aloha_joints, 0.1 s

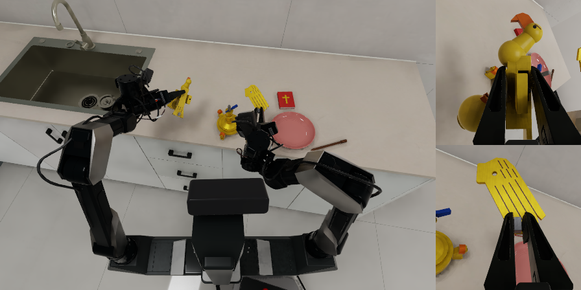R joints 53 104 -44 -61 -65 -25, 356 -132 189, 98 -19 1, -18 -90 40, 7. L joints -11 112 -75 -20 -42 -34, 466 125 164, 55 -80 -24, -45 -52 73, 24. Camera -115 -7 798, 50 1 -87, -2 -100 -2
[-0.187, 1.954, -1.305, -0.353, -0.735, -0.599, 0.23, 0.927, 1.814, -0.774, -1.073, -1.127, -0.440, 0.06]

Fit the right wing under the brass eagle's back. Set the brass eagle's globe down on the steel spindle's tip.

[-0.273, 1.952, -1.213, -0.615, -0.661, -0.763, 0.00, 0.963, 1.811, -0.745, -1.237, -1.159, -0.573, 0.00]
